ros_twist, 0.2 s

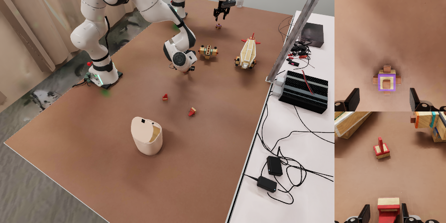R 436 -204 28, -19 68 -71, 97 25 -1, 48. L 431 486 79, 0 -1 -100, -66 -75 0, 72. Camera 861 -1146 848, -33 52 -78, 87 50 -3

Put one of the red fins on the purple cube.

right_twist: {linear: {x: 0.002, y: -0.002, z: -0.002}, angular: {x: 0.00, y: 0.00, z: 0.00}}
right_gripper: {position: 0.049}
left_twist: {linear: {x: -0.006, y: -0.001, z: 0.000}, angular: {x: 0.00, y: 0.01, z: 0.00}}
left_gripper: {position: 0.072}
